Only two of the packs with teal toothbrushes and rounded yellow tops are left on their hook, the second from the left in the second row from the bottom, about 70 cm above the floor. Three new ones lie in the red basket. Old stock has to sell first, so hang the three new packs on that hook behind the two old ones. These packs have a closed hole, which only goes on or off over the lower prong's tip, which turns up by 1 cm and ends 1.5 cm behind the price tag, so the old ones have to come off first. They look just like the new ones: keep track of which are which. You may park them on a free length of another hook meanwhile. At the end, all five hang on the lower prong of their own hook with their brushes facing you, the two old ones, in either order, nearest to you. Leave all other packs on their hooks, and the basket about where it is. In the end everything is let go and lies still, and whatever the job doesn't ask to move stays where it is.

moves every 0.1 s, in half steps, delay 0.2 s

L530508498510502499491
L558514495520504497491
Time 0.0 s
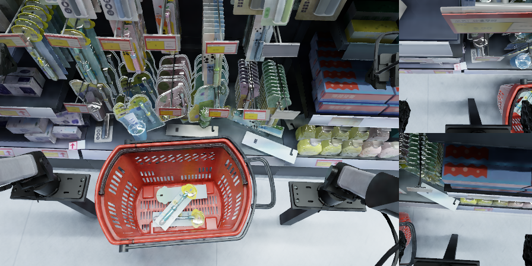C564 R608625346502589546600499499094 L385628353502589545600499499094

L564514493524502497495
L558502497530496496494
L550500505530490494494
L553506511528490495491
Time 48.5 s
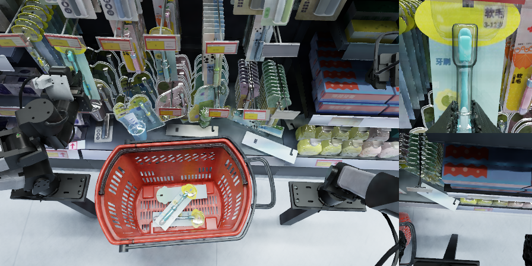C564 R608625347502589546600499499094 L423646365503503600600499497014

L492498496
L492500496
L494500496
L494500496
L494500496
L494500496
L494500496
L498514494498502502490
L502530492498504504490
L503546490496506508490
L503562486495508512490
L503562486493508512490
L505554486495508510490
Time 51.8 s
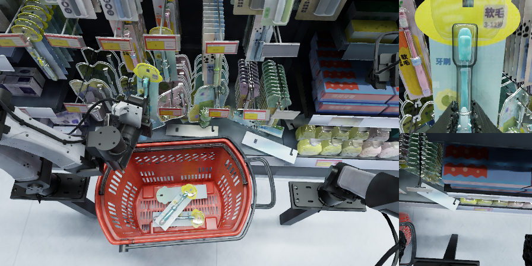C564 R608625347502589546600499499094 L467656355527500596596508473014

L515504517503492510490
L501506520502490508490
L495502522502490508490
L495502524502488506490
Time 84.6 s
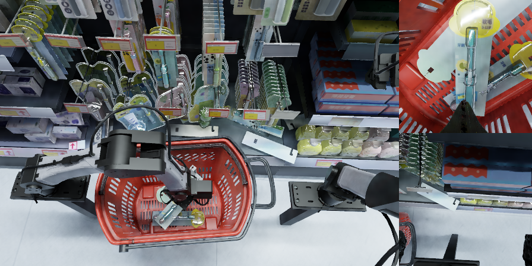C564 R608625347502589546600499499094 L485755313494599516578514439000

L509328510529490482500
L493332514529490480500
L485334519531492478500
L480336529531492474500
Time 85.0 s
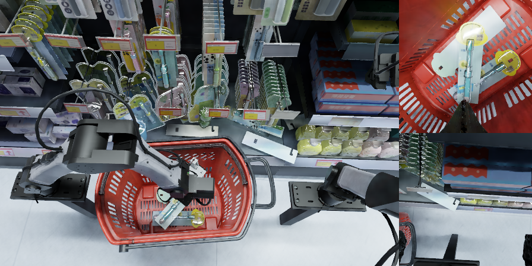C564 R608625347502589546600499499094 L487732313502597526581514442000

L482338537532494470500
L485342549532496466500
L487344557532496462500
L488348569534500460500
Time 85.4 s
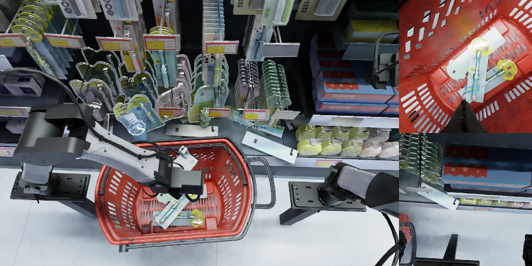C564 R608625347502589546600499499094 L482711317511593536583511445000

L488350577534502458500
L479354591538502456500
L475356595541502452500
L467360592547500451500
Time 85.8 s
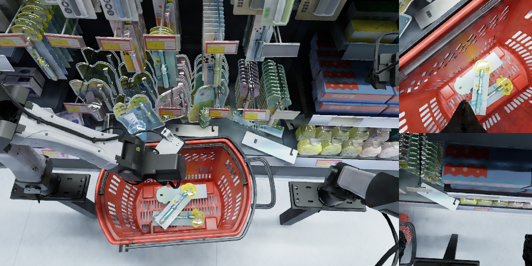C564 R608625347502589546600499499094 L476693325524586546584505446000

L465360590549498449500
L457366586553494451500
L448368583553490451500
L448380573552486455500
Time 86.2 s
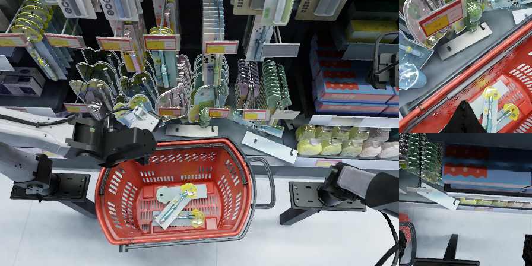C564 R608625347502589546600499499094 L465679338537571559584500446000

L449388565550484457500
L459402554544486462500
L453408549544482464500
L444406547544480464500
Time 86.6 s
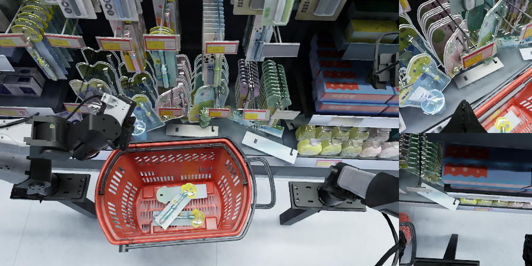C564 R608625347502589546600499499094 L455670346543554573586500450000

L448412541540480466500
L440414539542476464500
L434418536544474466500
L442426531538476468500
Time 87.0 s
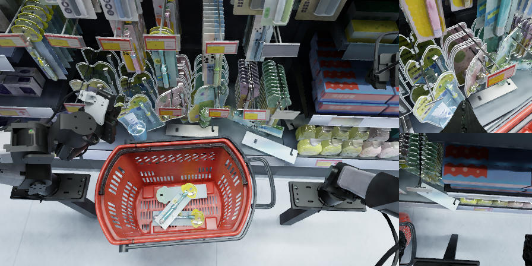C564 R608625347502589546600499499094 L445665351541539583590500456000

L435426529540474468500
L435428527538472466500
L437438521536474470500
L445432525531472474500
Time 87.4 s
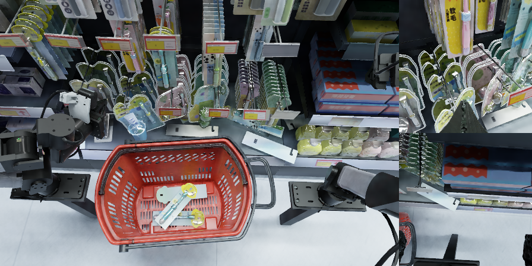C564 R608625347502589546600499499094 L436663355535524591593500464000

L455432526525474481500
L459438526519474483500
L469444520517480483500
L479448519513482485500
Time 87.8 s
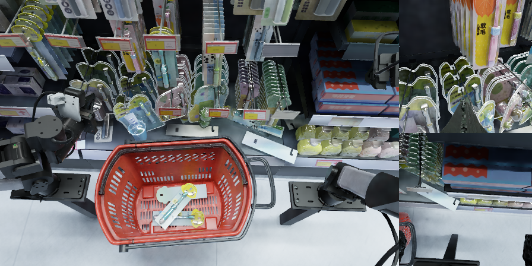C564 R608625347502589546600499499094 L428660359525515596597501475000

L485448519511484487500
L485446521509484487500
L487436521511484483500
L489424521513484481500
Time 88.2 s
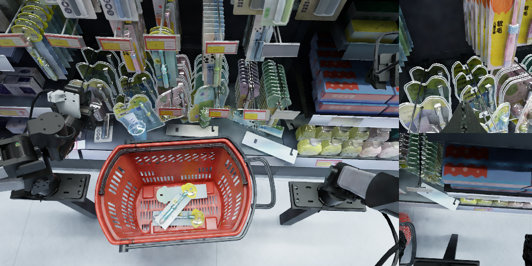C564 R608625347502589546600499499094 L426663361518518597598508481000

L491420523515484481500
L493420518515488479500
L495424512517490477500
L498422508519492473500
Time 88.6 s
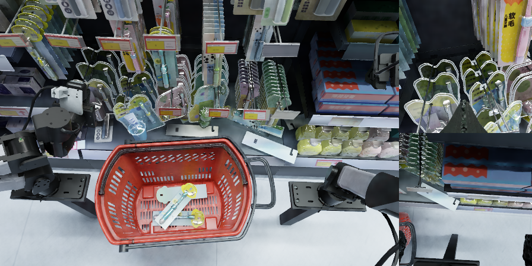C564 R608625347502589546600499499094 L424663364512521597598512486000

L500426506519494475500
L500426506519494475500
L500426506519494475500
L500426506519494475500
L500426506519494475500
L500432506517496475500
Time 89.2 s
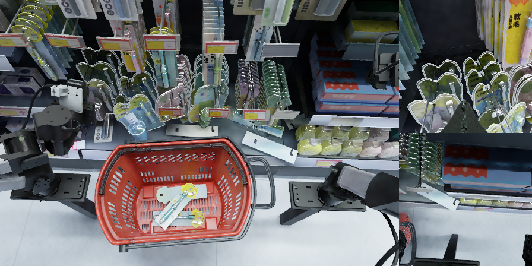C564 R608625347502589546600499499094 L424662364511520597599511487000

L500448504513498479500
L500470500507498488500
L500482500506500492500
L500484500504500492500
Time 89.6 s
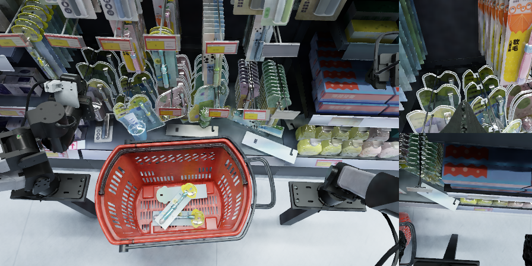C564 R608625347502589546600499499094 L424656365510514599599505489000

L500484500504500492500
L502486500504502494500
L502486500504502494500
L502486498504502494500
L502486500504502494500
L502488500504502494500
L504488500504502494500
L504488500504502494500
L502488500504502492500
L502488498504502492500
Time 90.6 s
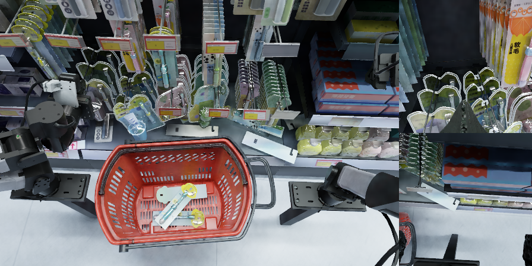C564 R608625347502589546600499499094 L424655365509513599599505490000

L502488498504502494500
L502490500502502494500
L502490500502502494500
L504490500502502494500
L502490500502502494500
L534496496494510494514
L564500493486520495508
L574506492482522497505
L581522486476526499500
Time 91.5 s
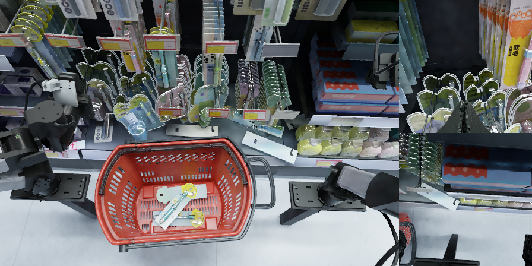C564 R608625347502589546600499499094 L427653365512514598599504488010

L585534479470528500505
L587534475470528498505
L587540471468526500509
L584548465466526500506
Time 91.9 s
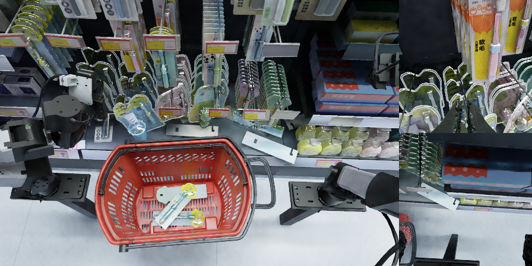C564 R608625347502589546600499499094 L439655364522525594597505476011

L584548461466524502500
L580550458464522502506
L578554452464520504506
L573558450462518504500
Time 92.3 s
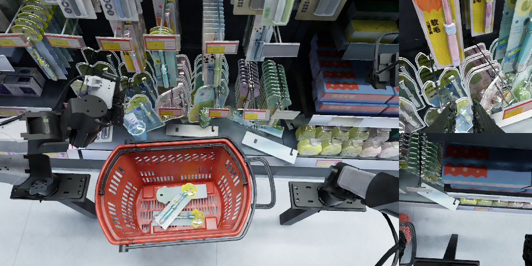C564 R608625347502589546600499499094 L452661360531539587593504465019

L550548459470514504500
L546550457470512506506
L547556449470510508506
L559564441466512510500
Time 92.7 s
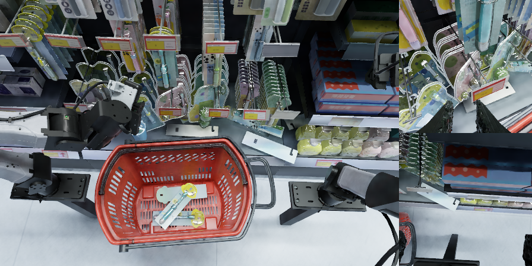C564 R608625347502589546600499499094 L462667355536550579591502458025

L541554452470508508500
L531556450470506510507
L533558446471506512507
L543570434467508516500
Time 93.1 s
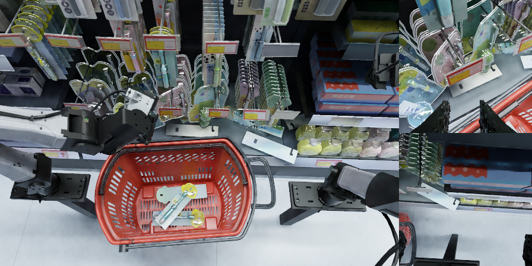C564 R608625347502589546600499499094 L470673348537560571588501453031

L527560446473504513500
L519562443473502513506
L515566439473500515506
L520576429471502520500
